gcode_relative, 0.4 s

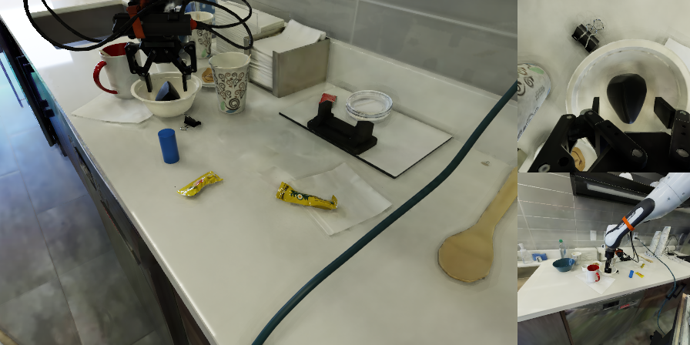R 583 122 50, -1 2 -100, -58 81 2, 70. Camera 69 -422 387, 67 40 -63, 51 -86 -1

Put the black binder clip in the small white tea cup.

G91 G1 X-10.1 Y-51.8 Z60.4 A12.2 B-6.7 C-1.3 S69.9
